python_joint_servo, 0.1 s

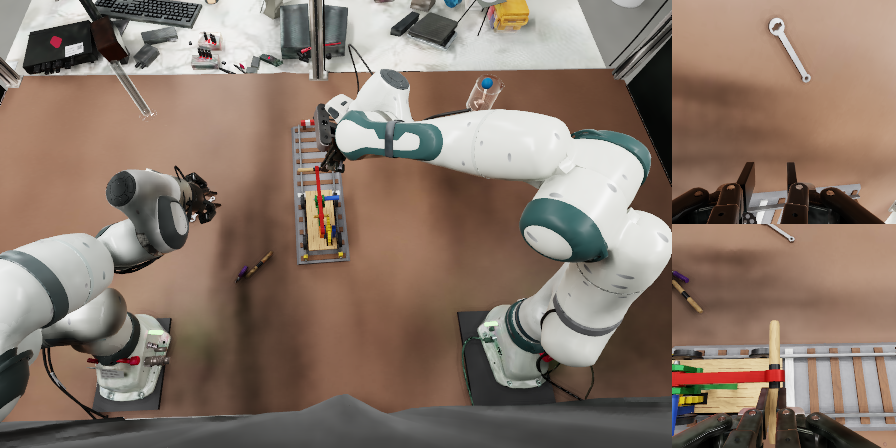R joints 58 18 -13 -113 37 142 -75, 435 -10 205, -2 42 -91, 100 5 0, 9. L joints 4 -29 -54 -167 -69 166 -91, 352 306 168, 40 -22 -89, 89 32 32, 30. Camera -154 -9 1117, 41 -2 -91, -3 -100 2
right.servo_j([1.011, 0.310, -0.235, -1.966, 0.646, 2.472, -1.313])
right.gripper.move(0.009)
left.servo_j([0.067, -0.503, -0.940, -2.913, -1.205, 2.902, -1.591])
left.gripper.move(0.030)

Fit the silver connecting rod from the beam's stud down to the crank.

right.gripper.move(0.000)
left.servo_j([0.064, -0.453, -0.840, -2.913, -1.320, 2.915, -1.534])
